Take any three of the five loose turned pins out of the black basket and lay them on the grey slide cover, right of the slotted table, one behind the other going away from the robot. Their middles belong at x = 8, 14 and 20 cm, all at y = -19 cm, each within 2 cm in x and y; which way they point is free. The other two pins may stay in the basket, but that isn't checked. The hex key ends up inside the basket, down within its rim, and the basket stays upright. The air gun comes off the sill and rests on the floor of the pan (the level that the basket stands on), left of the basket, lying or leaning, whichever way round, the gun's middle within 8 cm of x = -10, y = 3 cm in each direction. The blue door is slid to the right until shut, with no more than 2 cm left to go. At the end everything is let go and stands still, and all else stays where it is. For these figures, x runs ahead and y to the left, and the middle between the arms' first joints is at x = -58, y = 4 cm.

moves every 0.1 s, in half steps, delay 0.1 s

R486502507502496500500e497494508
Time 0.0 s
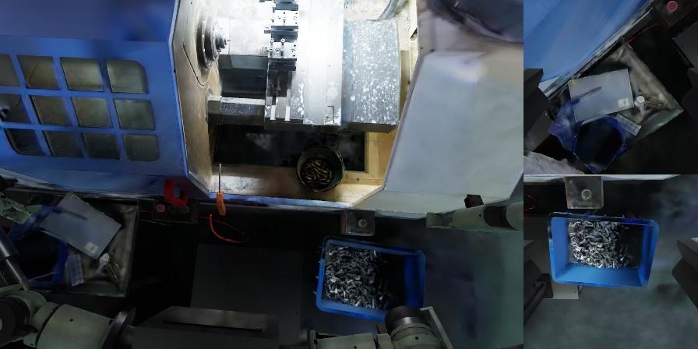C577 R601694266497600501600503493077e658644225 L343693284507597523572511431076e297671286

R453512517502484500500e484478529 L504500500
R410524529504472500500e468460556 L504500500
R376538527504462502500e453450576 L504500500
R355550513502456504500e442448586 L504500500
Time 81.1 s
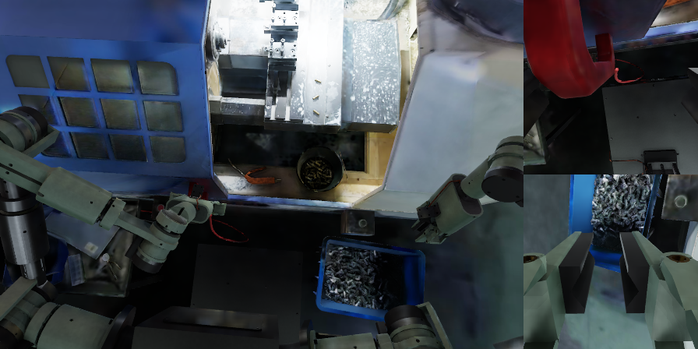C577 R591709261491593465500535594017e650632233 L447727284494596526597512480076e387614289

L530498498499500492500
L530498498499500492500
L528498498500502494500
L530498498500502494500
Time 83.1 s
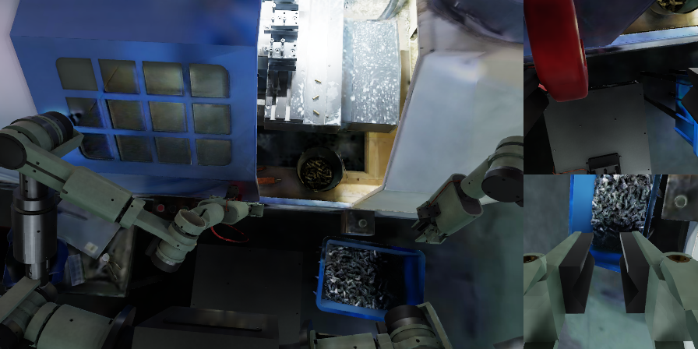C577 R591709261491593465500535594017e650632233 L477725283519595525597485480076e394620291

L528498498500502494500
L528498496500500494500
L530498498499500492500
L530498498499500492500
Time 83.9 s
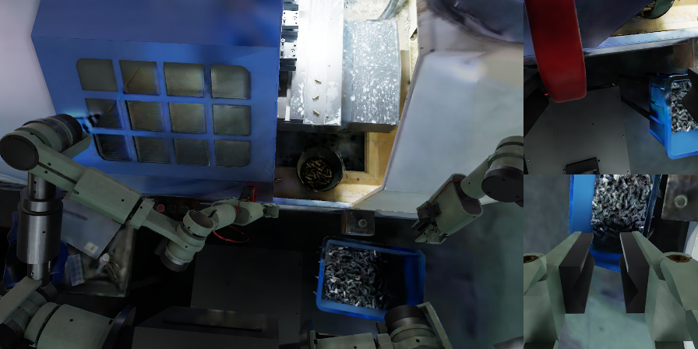C577 R591709261491593465500535594017e650632233 L489724282529593524595475480076e397622291

L528498498500500494500
L528496498500500494500
L528498496499500492500
L530498496499502492500
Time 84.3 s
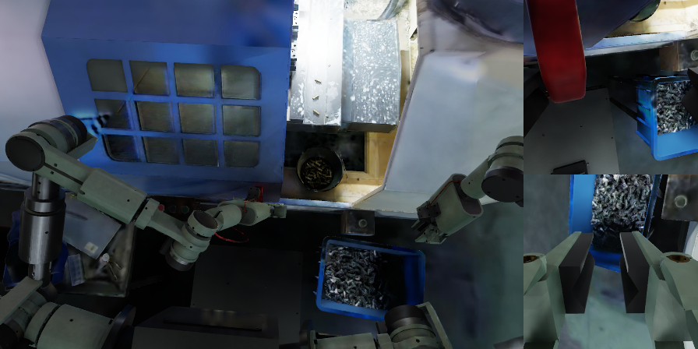C577 R591709261491593465500535594017e650632233 L495724281534591524593470480076e399623291

L530498498499502492500
L528498498500500494500
L528498498500500494500
L530498498499500492500
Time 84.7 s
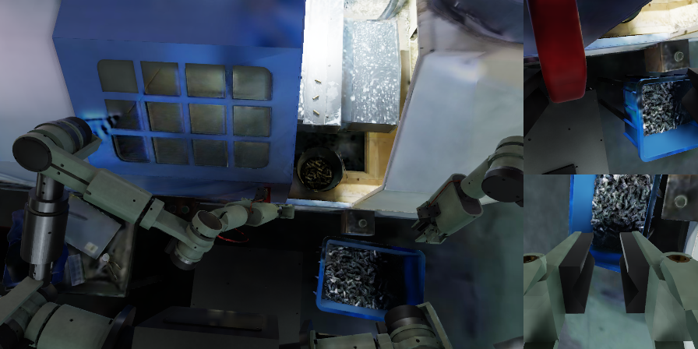C577 R591709261491593465500535594017e650632233 L502723281539589523592465480076e401625291

L528498498499500492500
L528496496500502494500
L528498496500502494500
L528498498499500492500
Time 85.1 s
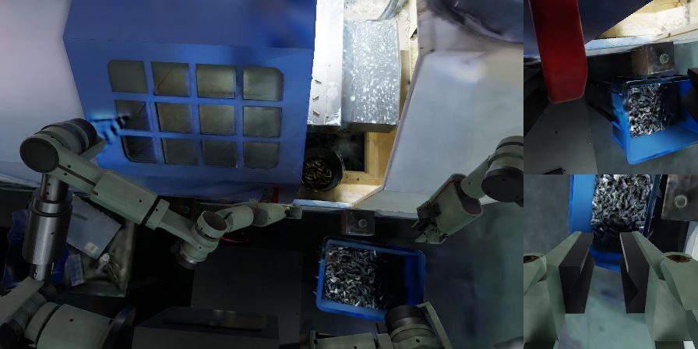C577 R591709261491593465500535594017e650632233 L508722280544587523590460480076e403626291

L528498498499500492500
L530498498499500492500
L530496496499500492500
L528496496500502494500
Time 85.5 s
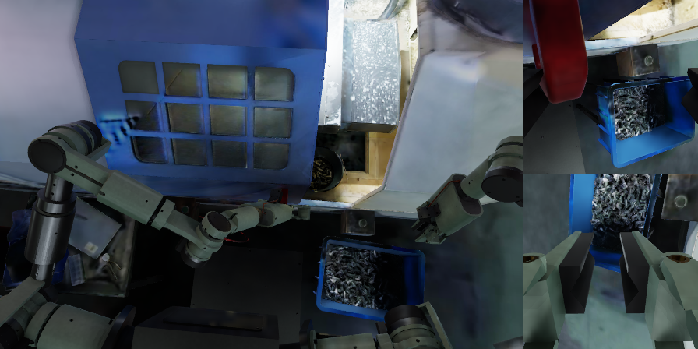C577 R591709261491593465500535594017e650632233 L514722280549584522587455480076e404628291

L526498498500502494500
L528498498497500492500
L528498498499500492500
L528498498500500494500
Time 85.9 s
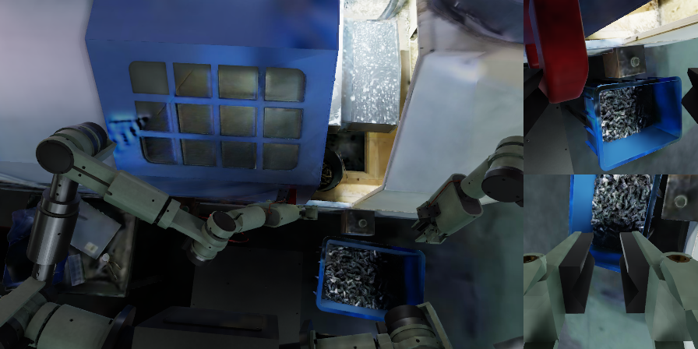C577 R591709261491593465500535594017e650632233 L520721280553582521584450480076e406630291

L528498496500500494500
L530498496499500492500
L528498498499502492500
L528498496499502492500
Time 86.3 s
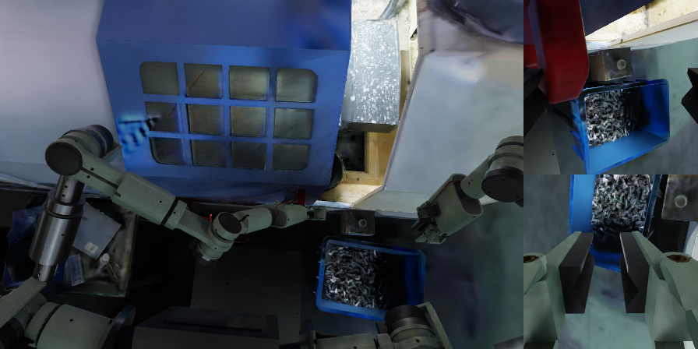C577 R591709261491593465500535594017e650632233 L526721279558579521582446480076e409632291

L526498498500500494500
L528498498500500494500
L528498496500500494500
L528498496499500492500
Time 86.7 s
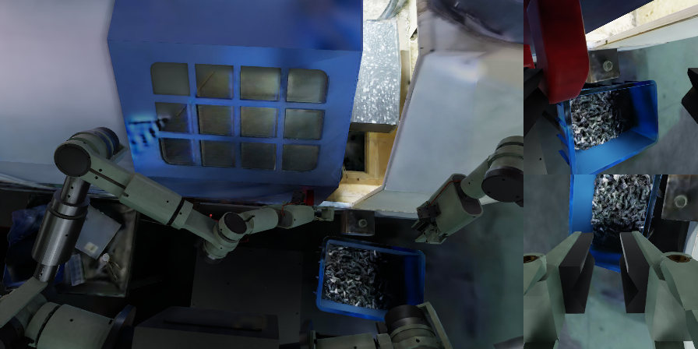C577 R591709261491593465500535594017e650632233 L532720279562576521579442480076e411635291

L528498498499500492500
L528498498499502492500
L528498496499502492500
L528498498500500494500
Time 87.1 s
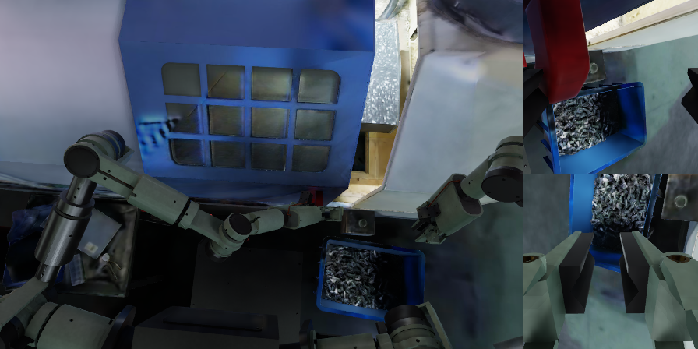C577 R591709261491593465500535594017e650632233 L538720278566572520575437480076e413638291

L526498498500500494500
L526498498500500494500
L528498498500500494500
L528498496499500492500
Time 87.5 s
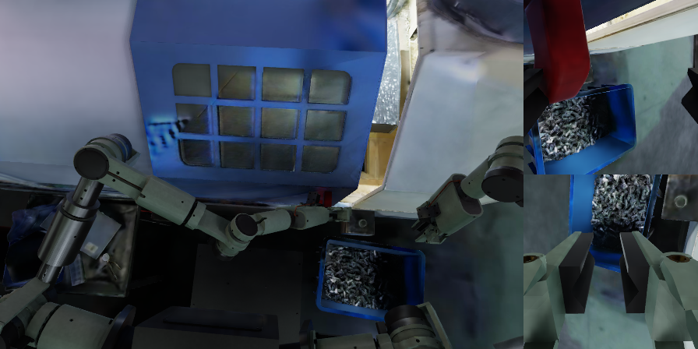C577 R591709261491593465500535594017e650632233 L544719278569569520572433481076e416641291

L528498496499500492500
L526498498500502494500
L524500498500502494500
L522500498500500494500
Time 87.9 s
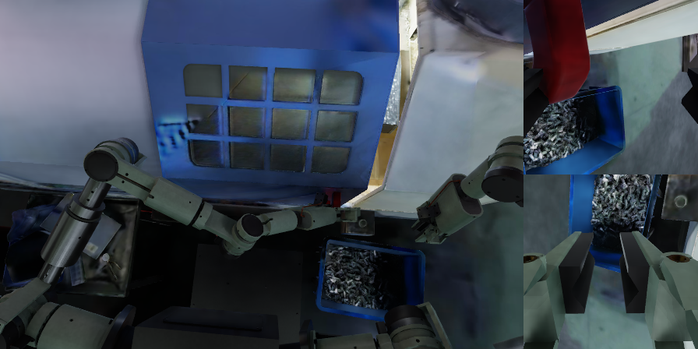C577 R591709261491593465500535594017e650632233 L550719277573565519568429481076e418644291

L518500499
L516498499500500496500
L512498499
L512500497500500496500
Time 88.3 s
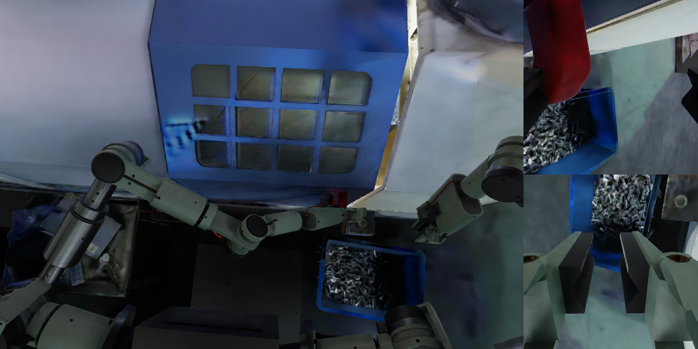C577 R591709261491593465500535594017e650632233 L553718277575563519566427481076e420647290

L512500499
L510500499
L508500497500500498500
L508500499e500518506
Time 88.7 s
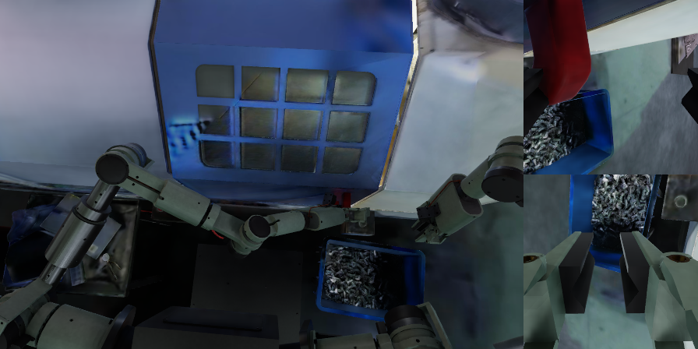C577 R591709261491593465500535594017e650632233 L556718277576561520564426481076e421649290

L506500500
L504500498500500498500
L494492498
L484484497
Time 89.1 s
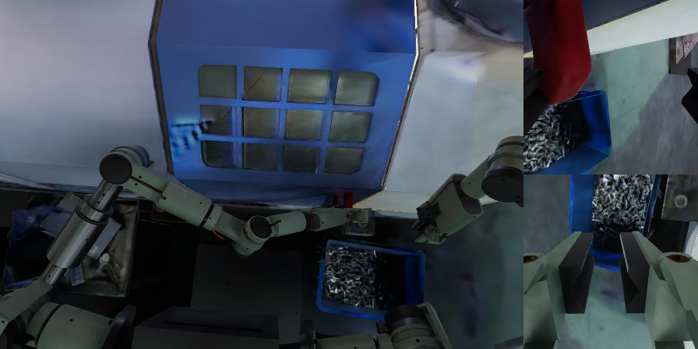C577 R591709261491593465500535594017e650632233 L557718277577561520564425481076e421651291

L482482495
L490488499
L498496500
hold
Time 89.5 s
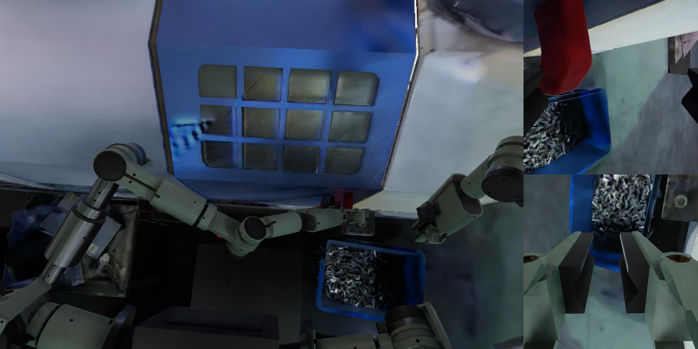C577 R591709261491593465500535594017e650632233 L554716276577560520563425481076e419649292

hold
L494492502e496492500
L476468502500498506500e488470499
L456444497501496514500e481446493
L439432484499496516500e475430490
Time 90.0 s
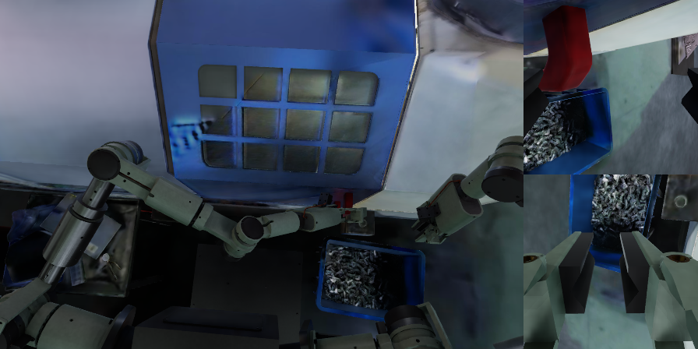C577 R591709261491593465500535594017e650632233 L551711276575563521566427482076e417645291

L432434473501500518500e471428486
L435448467501504518500e475438486
L456468473501502512500e483462489
L483486489e494486496
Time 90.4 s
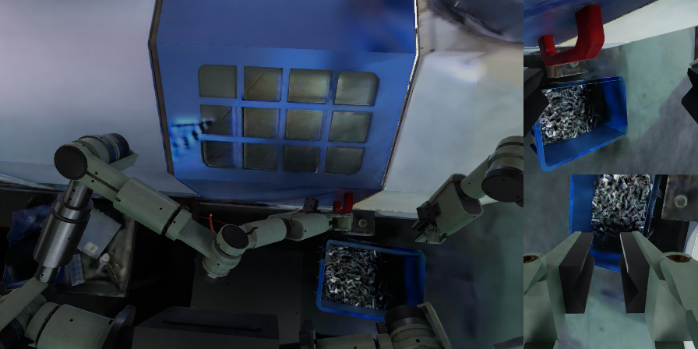C577 R591709261491593465500535594017e650632233 L537699271567572521575436481076e412632289

hold
hold
hold
hold
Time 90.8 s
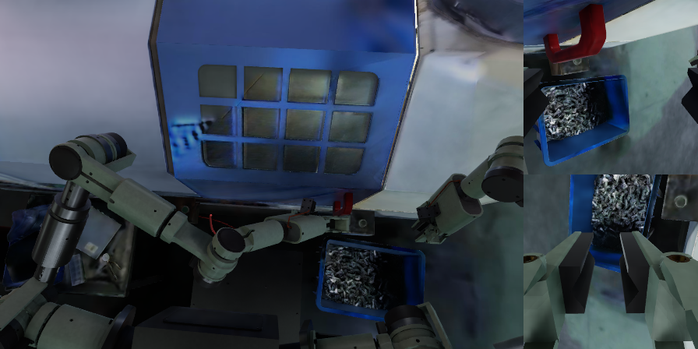C577 R591709261491593465500535594017e650632233 L536697270566572521575437481076e412631288

hold
hold
hold
hold
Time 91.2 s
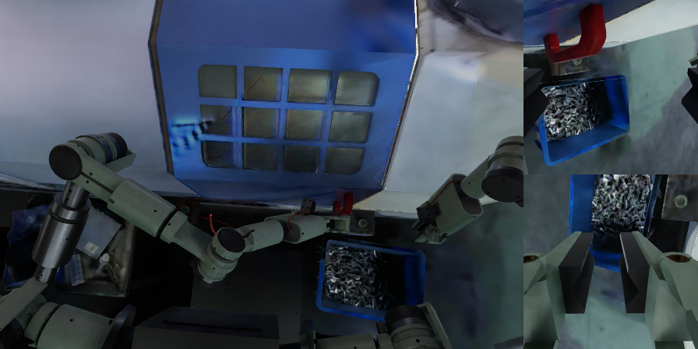C577 R591709261491593465500535594017e650632233 L536697270566572521575437481076e412631288

hold
hold
hold
hold
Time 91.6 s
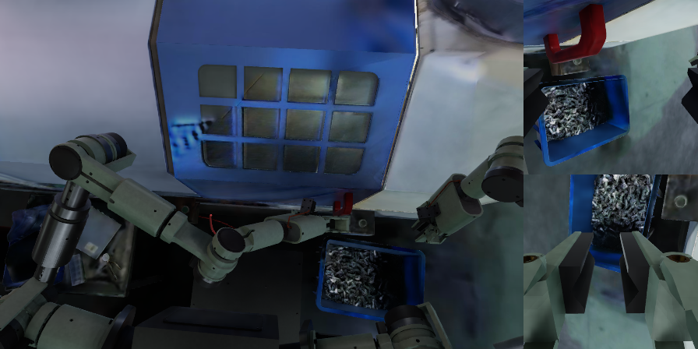C577 R591709261491593465500535594017e650632233 L536697270566572521575437481076e412631288

hold
hold
hold
hold
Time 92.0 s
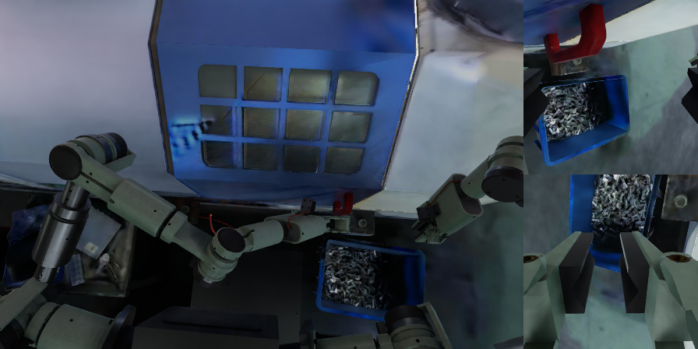C577 R591709261491593465500535594017e650632233 L536697270566572521575437481076e412631288

done
